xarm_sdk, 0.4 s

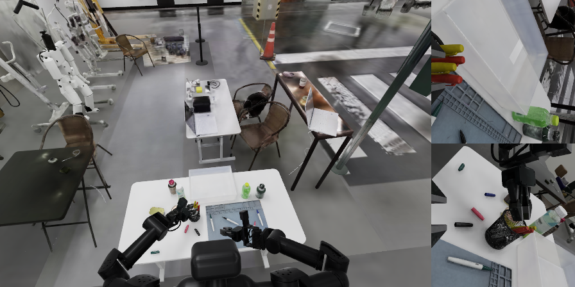R 362 -53 183, 39 77 -50, 53 -63 -57, 24. L 533 131 134, 59 -59 -54, -71 -71 0, 29. Camera -85 -9 1349, 70 -2 -71, -4 -100 -2
right.set_servo_cartesian([362.3, -53.0, 183.0, -131.2, -41.2, 3.0])
right.set_gripper_position(195)
left.set_servo_cartesian([533.3, 131.2, 133.9, 180.0, -57.0, -45.1])
left.set_gripper_position(228)

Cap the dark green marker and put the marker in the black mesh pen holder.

right.set_servo_cartesian([427.8, -8.4, 166.2, -156.1, -27.4, 11.5])
right.set_gripper_position(205)
left.set_servo_cartesian([510.0, 157.9, 166.1, 182.0, -55.3, -47.4])
